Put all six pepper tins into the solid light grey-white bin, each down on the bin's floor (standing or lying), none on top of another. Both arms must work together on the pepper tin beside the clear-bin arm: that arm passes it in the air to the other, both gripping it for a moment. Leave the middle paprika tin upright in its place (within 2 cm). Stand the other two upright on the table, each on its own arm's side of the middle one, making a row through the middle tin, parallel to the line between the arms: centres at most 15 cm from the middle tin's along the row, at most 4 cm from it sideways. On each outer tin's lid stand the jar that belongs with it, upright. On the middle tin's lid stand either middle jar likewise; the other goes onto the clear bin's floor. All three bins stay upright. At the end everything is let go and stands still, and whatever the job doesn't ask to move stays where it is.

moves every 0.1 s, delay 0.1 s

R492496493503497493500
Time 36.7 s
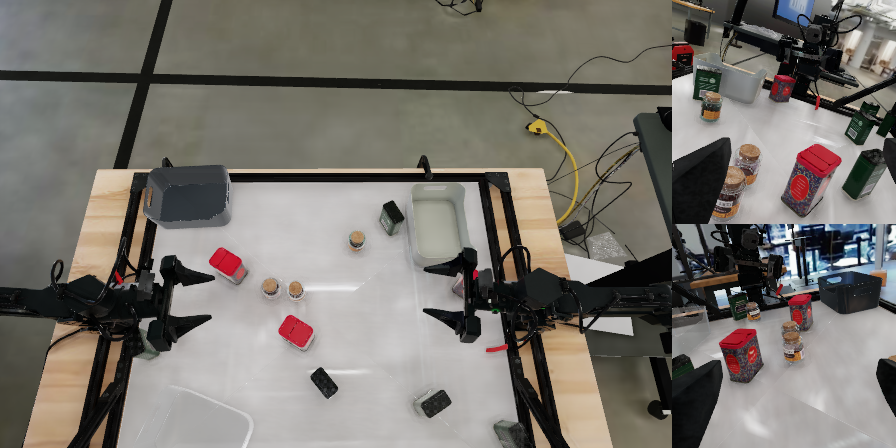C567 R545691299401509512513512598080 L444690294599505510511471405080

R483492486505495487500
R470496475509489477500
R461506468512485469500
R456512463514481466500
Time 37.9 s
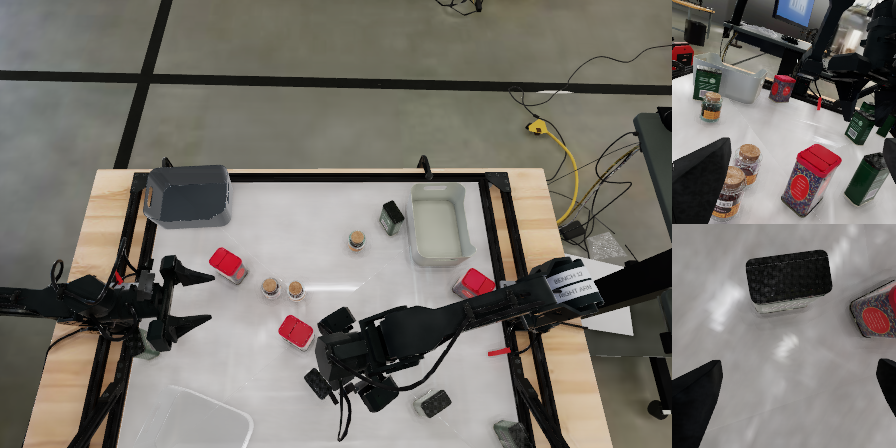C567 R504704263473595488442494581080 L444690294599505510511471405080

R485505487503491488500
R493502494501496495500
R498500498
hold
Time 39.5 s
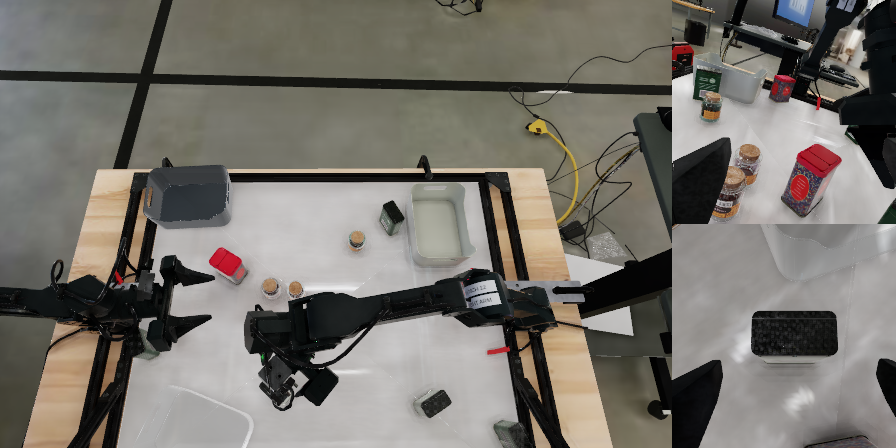C567 R476706259467585460422500563080 L444690294599505510511471405080

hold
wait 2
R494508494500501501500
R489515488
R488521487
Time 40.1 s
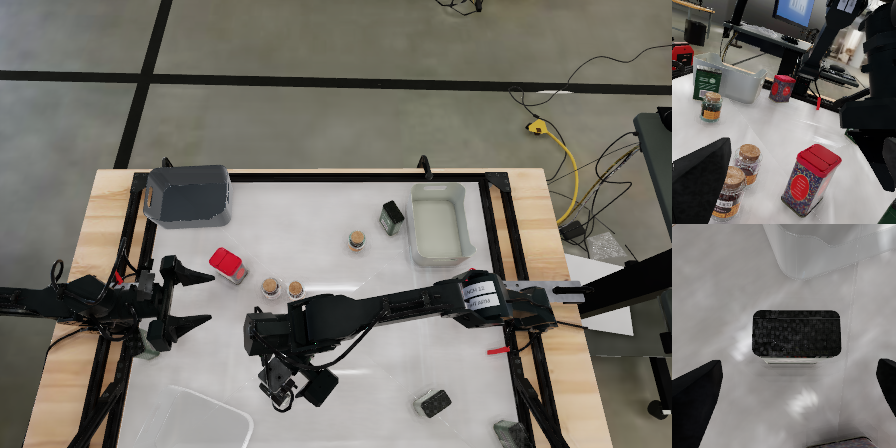C567 R474709256467585460422499563080 L444690294599505510511471405080

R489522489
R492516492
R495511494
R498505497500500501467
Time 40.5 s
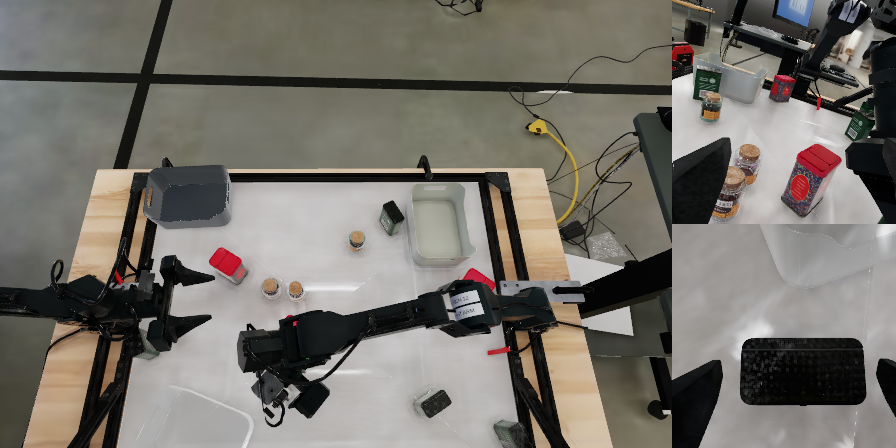C567 R472716253467585460422500563080 L444690294599505510511471405080

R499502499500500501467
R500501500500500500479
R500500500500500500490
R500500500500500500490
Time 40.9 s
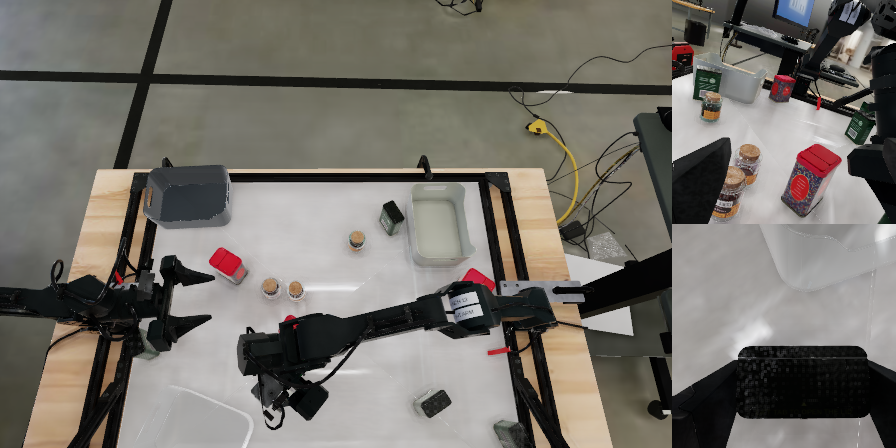C567 R471717253466585460422499563058 L444690294599505510511471405080

R501500500500500500490
R501481500 L500496495502502505500
R502463501 L500492490504505509500
R510447511500503500490 L498495483508509517469
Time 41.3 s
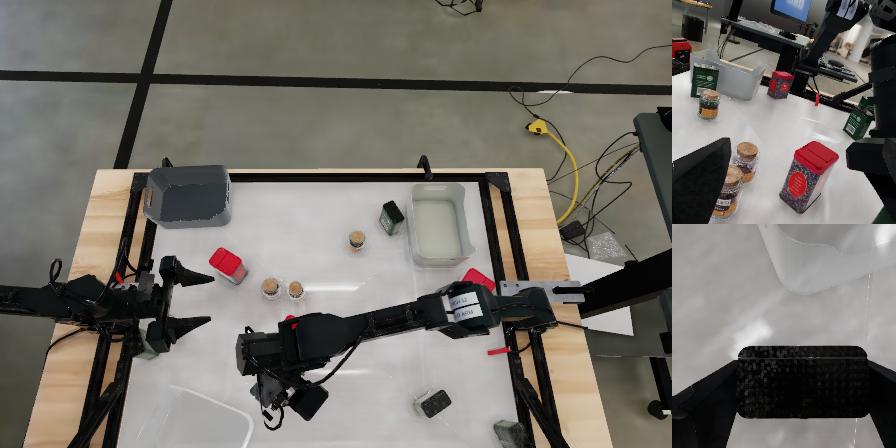C567 R471713253467585460422499563058 L444689293599509508510473404080

R520444522500505500490 L496502478511512522469
R532458537500508499490 L492507475512515525480
R538471547500511499490 L489510476513516524500
R542485551500512499490 L485511478513516524500
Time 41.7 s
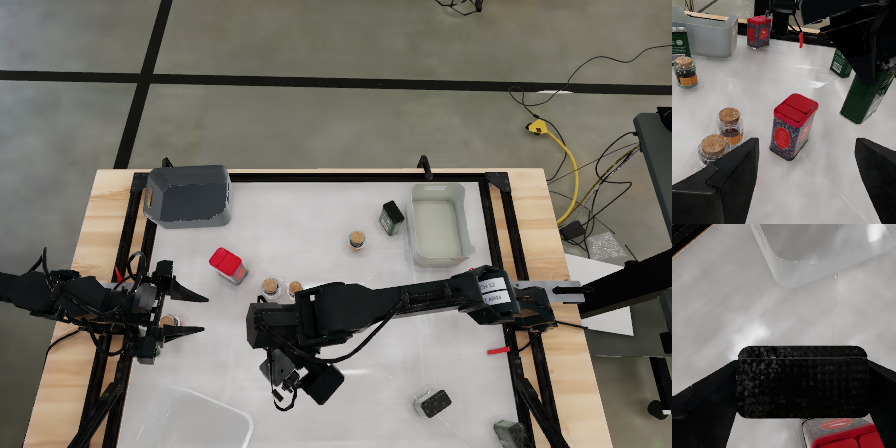C567 R480693263464586463428500569058 L441690284592538495499489401050

R543493553501513500490 L482512479514517523500
R544496553501512500490 L479512482514517523500
R545497554500512499490 L477512484514517522500
R545497554500512499490 L474511486514518522500
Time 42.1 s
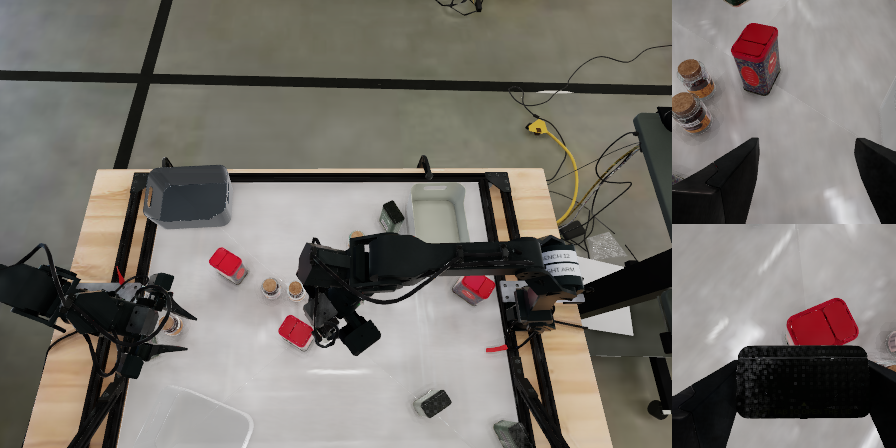C567 R499689288458586471443500582058 L432695276569570485473505404050

R544497554500513500490 L473511488515518522500
R544496552500512500490 L472511491515519521500
R545496552500512500490 L471511493514519521500
R545496553500512500490 L470511496514519521500
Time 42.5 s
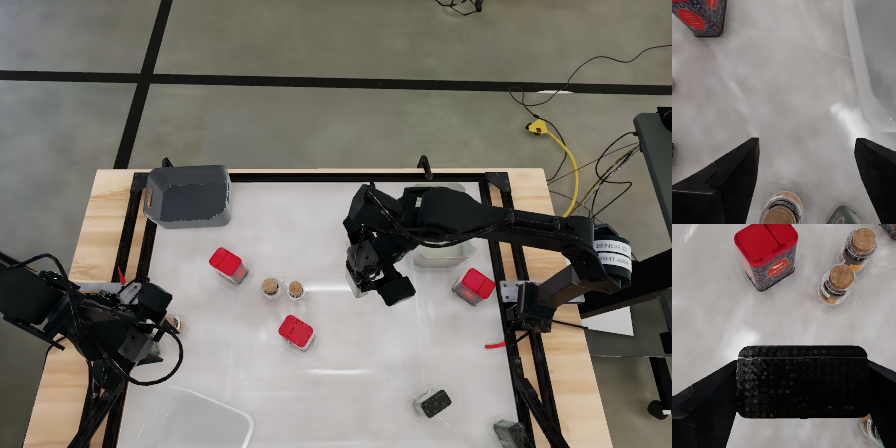C567 R514687307454586478456500590058 L422699273545588486451511414050

R545496553500513499490 L470511498515519520500
R544495553500513500490 L470510500515519520500
R544495552500512500490 L471510501515519520500
R545495552500512500490 L473509503514518519500
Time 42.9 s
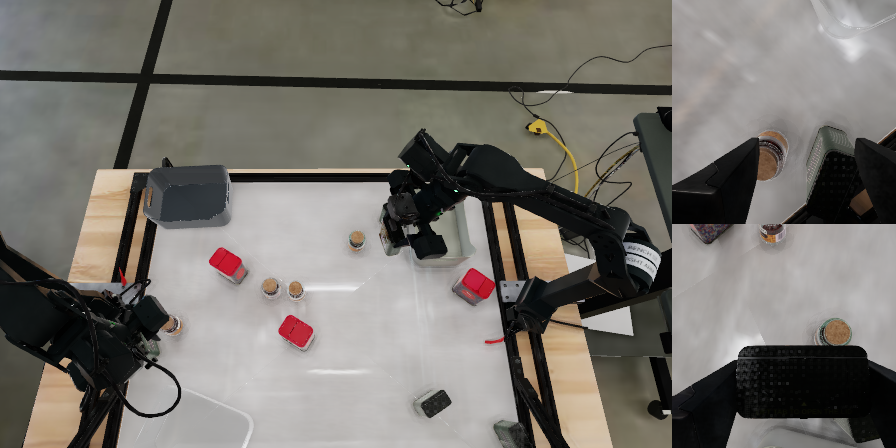C567 R532685330451586486473500596058 L410703272515599497427509433050

R545495552500512500490 L475509504514517518500
R542502551500512501490 L481507503511513514500
R540511549500512501490 L487505502508510511500
R526523533500507500490 L494503502503505505500
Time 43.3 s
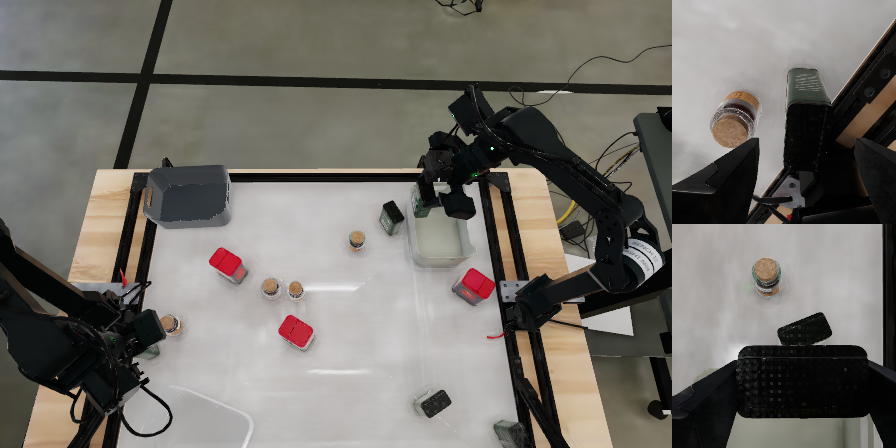C567 R552686353449586496492501600058 L400706274491598515412500452050

R514530517500503500490 L498501501
R504520505
R501507501
hold
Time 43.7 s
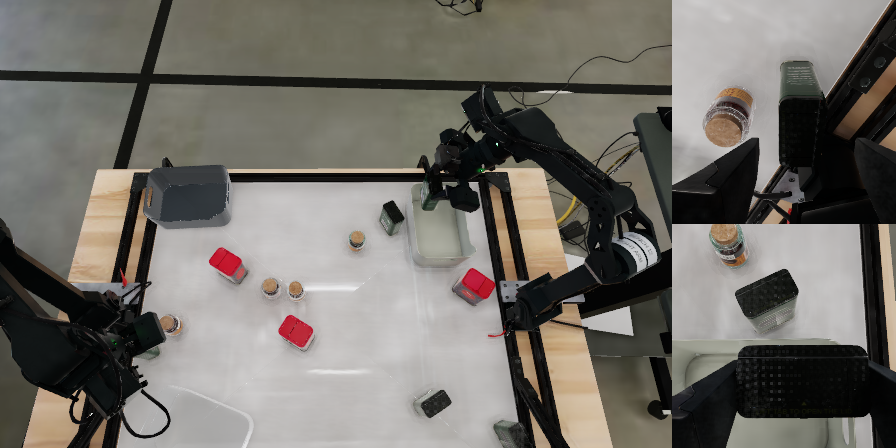C567 R555694358449586497495501600058 L400706274490598516411499454050

hold
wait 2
R497512499 L501506499
R493525497500498500490 L501513499500501500500
R494533498 L501517499500502500500
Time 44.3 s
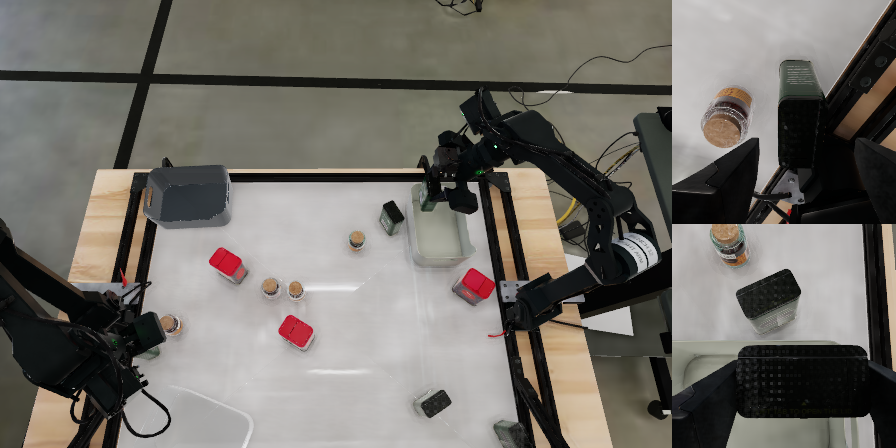C567 R554696357448586497494500600058 L400708274490598516411499454050

R497535500 L501518499
R499534501 L500517500
R500532500 L499517502
R500525500 L499514502
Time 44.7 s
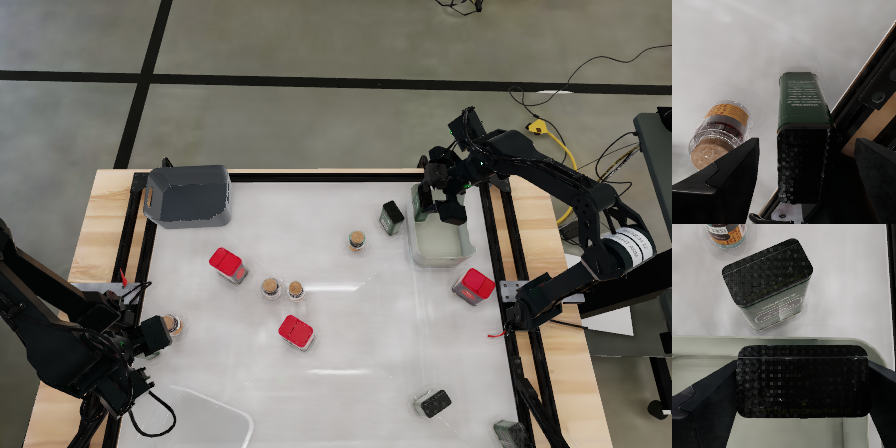C567 R553710357448586496493500600058 L400715274490598516411499455050

R500518500 L499512502
R500511500 L500508501
R500508500 L500505501
R500504500500500500514 L500503500500501500471
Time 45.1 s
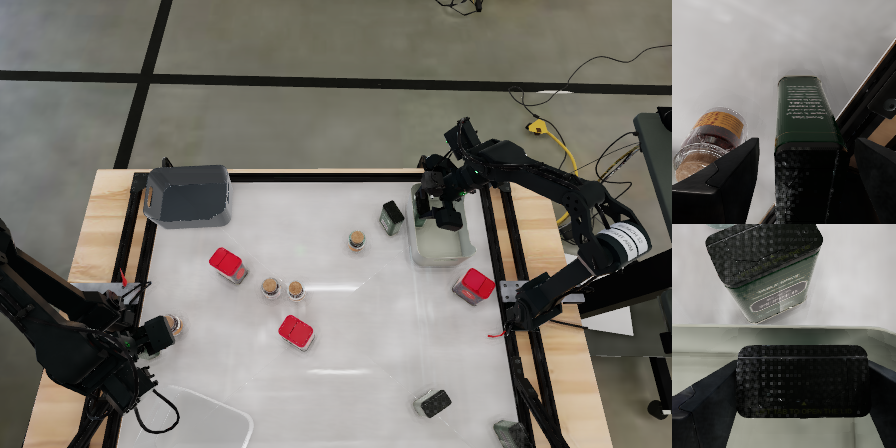C567 R553716356448586496493500600058 L400719275490598516411498455050

R500502500500500500510 L500502500500501500471
R500501500499500500506 L500501500500500500482
L500501500500500500490
L500501500500500500490
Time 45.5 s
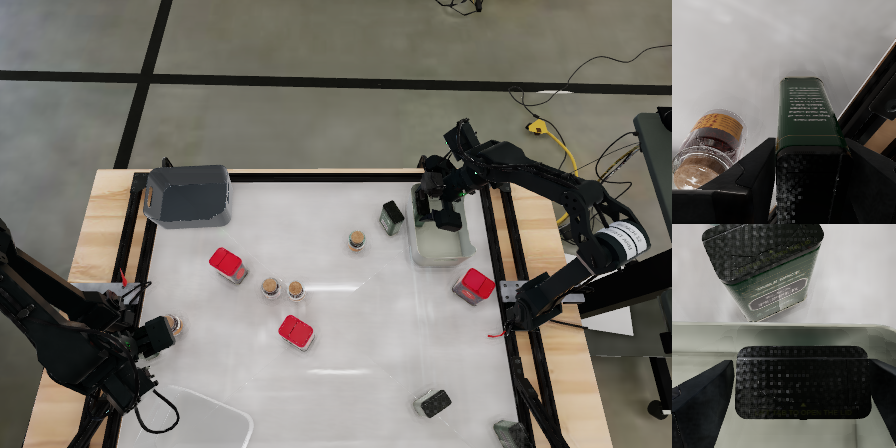C567 R553717356448585496493501600067 L399719275490598516411498455032

L500501501500500501490
L499501501
L499500500
L500501500
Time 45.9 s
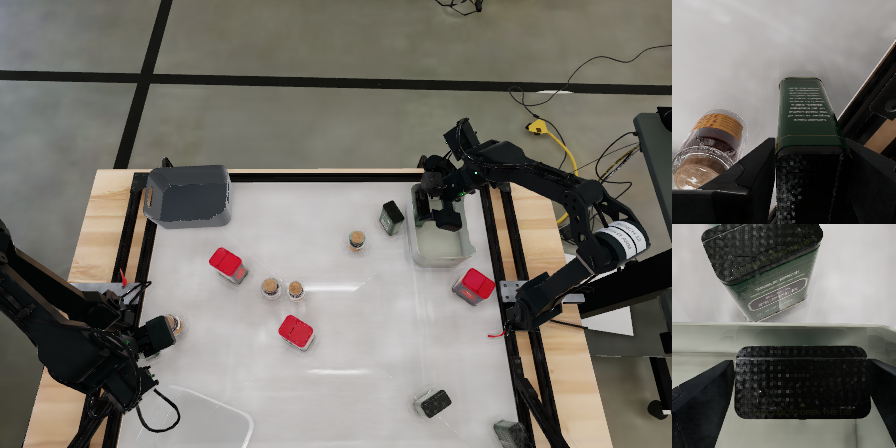C567 R553717356448585496493501600067 L400719275490598516410498456032

hold
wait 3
R499485499 L500482501
R498469497 L499463501
R488455489501499499495 L498456502496500494490
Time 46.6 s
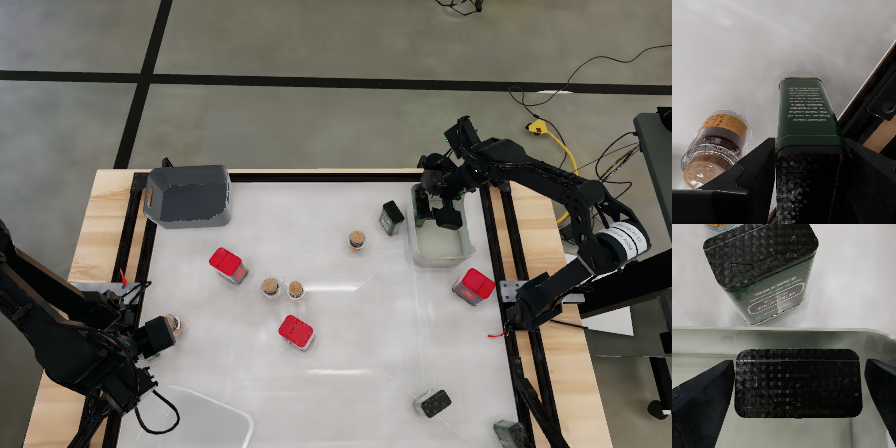C567 R553711356448585495493501600067 L400713275490598515411498455032

R479451479500499498495 L496459503491500489490
R467457472501500498500 L511461504487495485490
R462466467500500497500 L525462505486489484490
R458475463 L542471506490483492490
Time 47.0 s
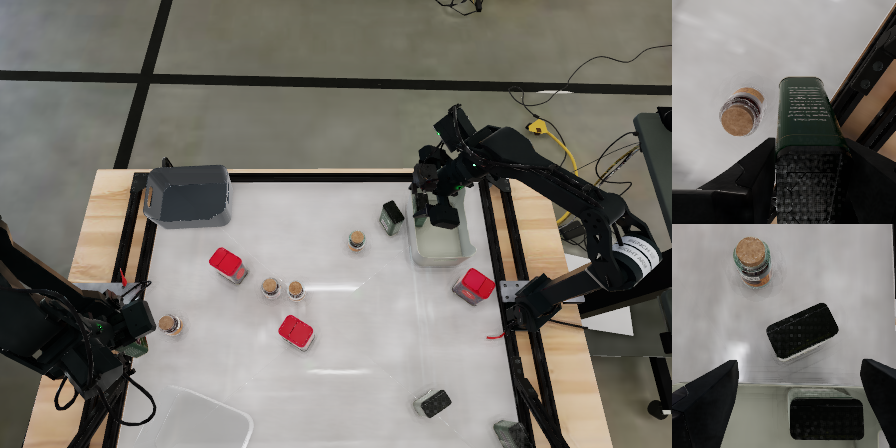C567 R541695346452587496492500600063 L404697276507600501415507448032

R457478462501501499500 L551480508494480501490
R456482461 L561486513488477494490
R454483461501501500500 L566487516483475482490
R454483462501502502500 L568487520482473475490
